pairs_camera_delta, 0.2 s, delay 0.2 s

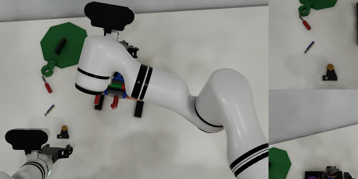R -29 -108 868, 11 -21 97, 98 19 -7, 33. L -223 171 972, 1 -4 100, 100 3 -1, 54. Camera 1038, 0 -29 -96

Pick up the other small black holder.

R: position x=+0 y=+0 z=+0 rotation rx=+0.0 ry=-0.1 rz=+0.0 grip=+1 | L: position x=+2 y=-18 z=+20 rotation rx=+0.1 ry=+0.2 rz=-0.1 grip=+1
